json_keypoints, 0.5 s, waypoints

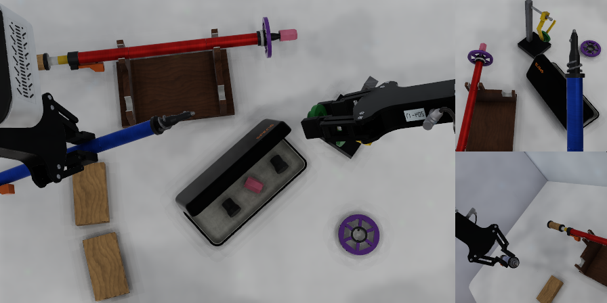R 345 -105 251, 18 80 -57, 55 -56 -61, 30. L 368 137 202, 0 -50 -87, -100 0 0, 15. Camera 152 22 924, 25 -4 -97, -16 -99 0
{"right": {"points": [323.7, -200.9, 320.0, 331.0, -90.8, 266.6, 358.9, -119.2, 235.7]}, "left": {"points": [368.0, 196.9, 306.6, 351.1, 137.2, 202.4, 385.8, 137.3, 202.5]}}

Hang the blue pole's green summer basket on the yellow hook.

{"right": {"points": [249.0, -300.2, 224.4, 299.1, -210.4, 159.3, 327.9, -238.5, 155.3]}, "left": {"points": [368.2, 196.8, 306.7, 358.7, 137.1, 202.5, 378.7, 137.1, 202.6]}}
